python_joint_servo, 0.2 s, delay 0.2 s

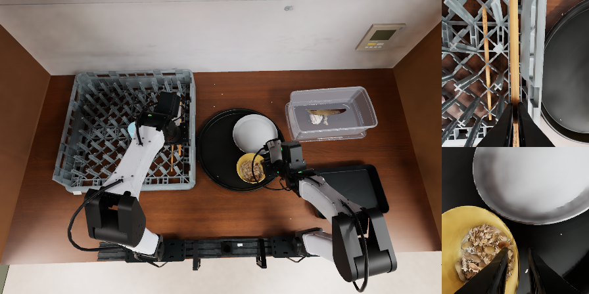R joints 10 82 31 -6 -14 -2, 302 -154 49, 47 33 -82, 34 -92 -18, 23. L joints -12 99 81 -55 0 -15, 372 164 147, 26 -8 -96, 2 -100 9, 7. Camera 34 29 919, 36 -1 -93, -3 -100 0
right.servo_j([0.173, 1.438, 0.537, -0.097, -0.243, -0.040])
right.gripper.move(0.023)
left.servo_j([-0.205, 1.728, 1.408, -0.968, 0.006, -0.269])
left.gripper.move(0.007)

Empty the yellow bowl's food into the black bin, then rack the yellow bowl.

right.servo_j([0.173, 1.439, 0.535, -0.092, -0.243, -0.035])
right.gripper.move(0.000)
left.servo_j([-0.113, 1.680, 1.340, -0.952, -0.048, -0.143])
left.gripper.move(0.000)
